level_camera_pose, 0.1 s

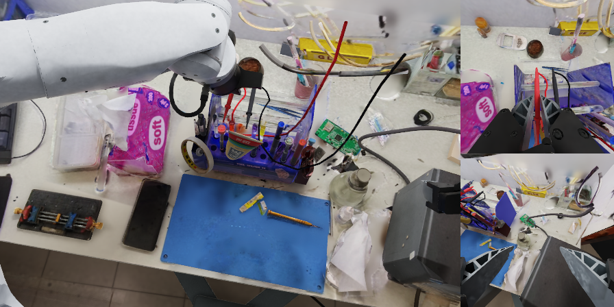R 345 526 171, -3 83 56, 100 -1 7, 82. L 1 610 383, 16 95 26, 97 -11 -21, 9. Camera 790, 0 92 39, 100 0 0
R586631293497583556600499507082 L500653346516595526597489479009

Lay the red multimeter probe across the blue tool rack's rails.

L500654346516595526597490479003
